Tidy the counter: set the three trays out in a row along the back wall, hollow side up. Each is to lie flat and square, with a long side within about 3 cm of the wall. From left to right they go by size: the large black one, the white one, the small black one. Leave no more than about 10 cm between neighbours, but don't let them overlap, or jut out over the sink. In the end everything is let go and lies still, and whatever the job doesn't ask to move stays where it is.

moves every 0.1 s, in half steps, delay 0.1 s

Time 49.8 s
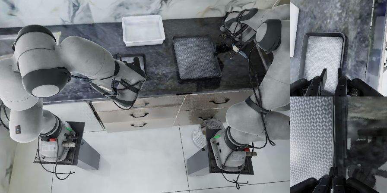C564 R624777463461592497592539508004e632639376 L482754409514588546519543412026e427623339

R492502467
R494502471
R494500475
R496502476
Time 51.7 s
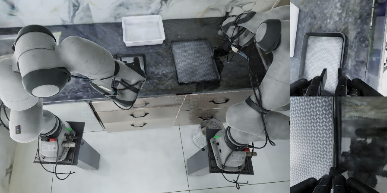C564 R621782460461592497592539509004e631640376 L482754409514588546519543412026e427623339

R501500488
R501500490
R501500492
R500500494
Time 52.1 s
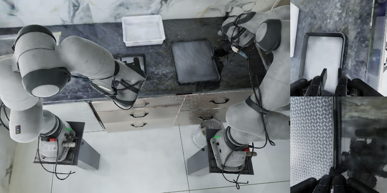C564 R621782459461592497592539509004e631639376 L482754409514588546519543412026e427623339

hold
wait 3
L504500502e500500500
L513498509502506498500e502502502
L531496518502510496500e504504506
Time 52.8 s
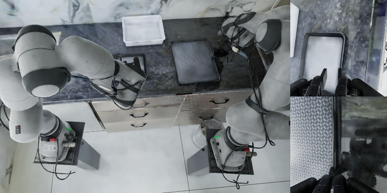C564 R621782458462592497592539509004e631639375 L482753409515588546519543412026e427623339

L552496532504518494500e509506509
L575494546507526492500e513512515
L596496557509532491500e521516520
L612498563511538491500e526522524
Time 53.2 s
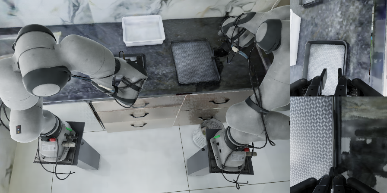C564 R621782458462592497592539509004e631639375 L489751413520586547514545412026e428624340

L626500562511544489500e530526528
L636500559509546489500e532528532
L645502551507548490500e533532539
L649504545505550490500e535536543
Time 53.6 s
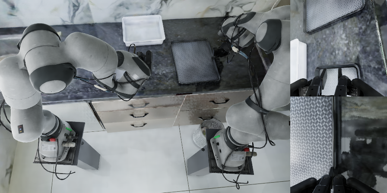C564 R621782458462592497592539509004e631639375 L507748422535581546496551414026e430626344

L653502542507554492500e535540547
L655502540508560495500e534542551
L650506533508562499500e532544555
L638514527506564500500e528546558
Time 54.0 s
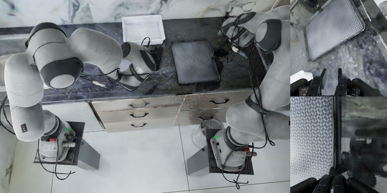C564 R621782458462592497592539509004e631639375 L528745429551577539476556420026e433630350

L625522518504562502500e525548562
L613526513504560506500e521550564
L600528510503560508500e519552564
L584534508503558512500e515552565
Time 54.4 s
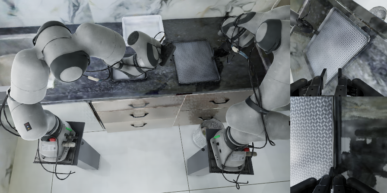C564 R621782458462592497592539509004e631639375 L546744433560576525452559435026e435635358

L565538511503554516500e511552565
L549544514505552518500e509554565
L533548517504548520500e505554563
L516552521504544522500e503554562
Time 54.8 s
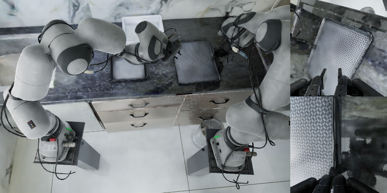C564 R621782458462592497592538509004e631639375 L554745437561579513433559455026e436641366

L502554524504540524500e499552560
L490556529504536526500e498552556
L479556533504532528500e496550552
L473554536506526529500e496548548
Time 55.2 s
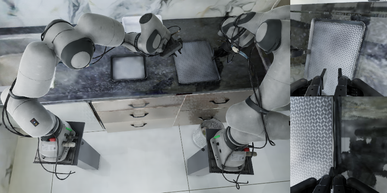C564 R621782458462592497592538509004e631639375 L554748443555583506420554474026e434646374

L469554536506522527500e495544544
L467552534504518526500e495542540
L466550527502514524500e495538534
L468546522502512522500e498534528
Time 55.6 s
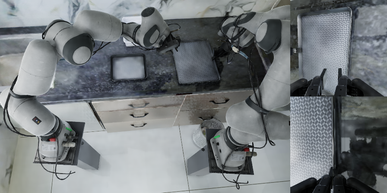C564 R621782458462592496592538509004e631639375 L550751450547588505413548487026e432650380

L473542514500508520500e500528520
L480540502499506518500e503524514
L486536493497502514500e505518508
L491534487497500512500
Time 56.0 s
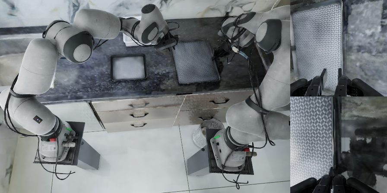C564 R621782458462592496592538509004e631639375 L547753455543590505410544492026e431653383

L491532483497500512500
L491532483497500512500
L491532483497500512500
L491532483495500512500
L493528485497500510500
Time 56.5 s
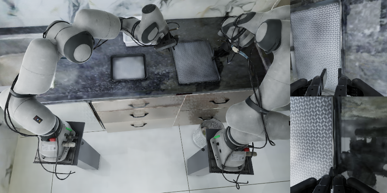C564 R621782458462592496592539509004e631639375 L547754455542591504410542492026e431653383

L497518492498498506500
L498510496
hold
hold
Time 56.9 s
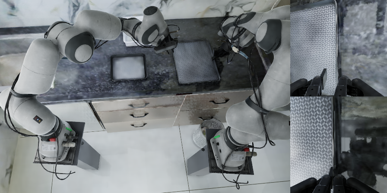C564 R621782458462592496592539509004e631639375 L546758453539592503408539491026e432655384

L500496500
hold
hold
hold
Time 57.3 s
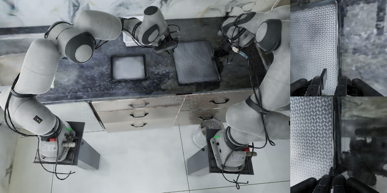C564 R621782458462592496592539509004e631639375 L546757453539592503409539491026e432655384

hold
R500492502500500500518 L506524494
R500486502500500500518 L515550491
R510464503500500500518 L523576488
R524444504500500498508 L533594490502498500500
